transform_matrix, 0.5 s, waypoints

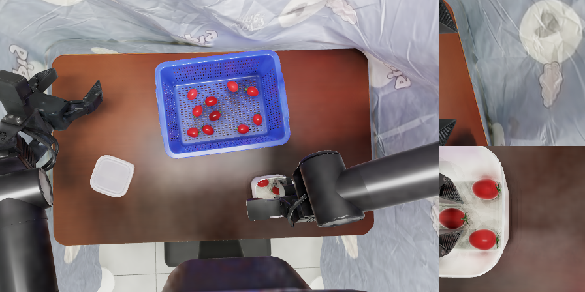R 44 -180 29, 0 1 -100, 100 9 0, 35. L 369 342 162, 77 -21 -60, -28 -96 -2, 103. Camera 169 23 788, 2 -3 -100, -2 -100 3
right matrix: -0.085 0.996 -0.001 0.044 0.996 0.085 0.007 -0.180 0.007 -0.001 -1.000 0.029; gripper: 0.035
left matrix: 0.571 -0.279 0.772 0.369 -0.185 -0.960 -0.210 0.342 0.800 -0.023 -0.600 0.162; gripper: 0.103

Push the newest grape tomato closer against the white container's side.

right matrix: -0.086 0.996 -0.007 0.041 0.996 0.086 0.005 -0.180 0.006 -0.006 -1.000 0.054; gripper: 0.000
